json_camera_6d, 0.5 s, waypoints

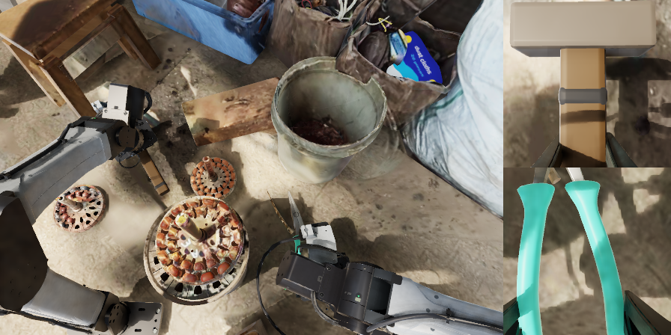R 132 215 612, -4 12 99, 98 -16 6, 64. L -299 -69 732, -27 -6 96, 83 -52 20, 26. Camera 723, -2 -42 -91
{"right": {"position": [0.132, 0.215, 0.612], "rotation": [-0.170, -0.979, 0.112, 0.985, -0.164, 0.061], "gripper": 0.064}, "left": {"position": [-0.299, -0.069, 0.732], "rotation": [-0.484, -0.854, -0.191, 0.831, -0.517, 0.205], "gripper": 0.026}}

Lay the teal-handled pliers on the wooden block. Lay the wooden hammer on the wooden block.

{"right": {"position": [0.127, 0.212, 0.609], "rotation": [-0.163, -0.982, 0.099, 0.984, -0.155, 0.087], "gripper": 0.024}, "left": {"position": [-0.300, -0.075, 0.729], "rotation": [-0.484, -0.848, -0.215, 0.831, -0.523, 0.191], "gripper": 0.000}}
